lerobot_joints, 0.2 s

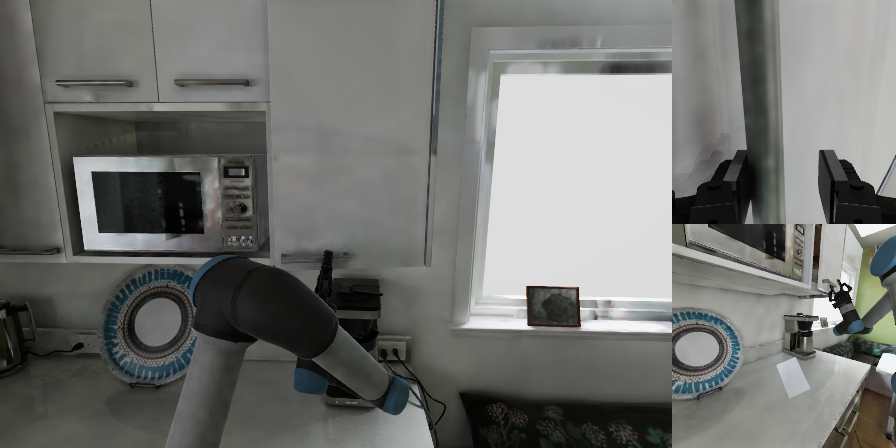R joints -221 -67 113 -287 -76 -49, 479 -160 536, 51 -13 85, -86 -10 50, 32. Camera -419 -169 803, 98 -1 -19, -1 -100 0
{"j1.pos": -220.9, "j2.pos": -67.1, "j3.pos": 113.2, "j4.pos": -286.9, "j5.pos": -76.4, "j6.pos": -49.1, "grip.pos": 37}

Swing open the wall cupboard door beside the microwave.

{"j1.pos": -225.2, "j2.pos": -70.1, "j3.pos": 116.9, "j4.pos": -288.4, "j5.pos": -73.2, "j6.pos": -40.4, "grip.pos": 37}
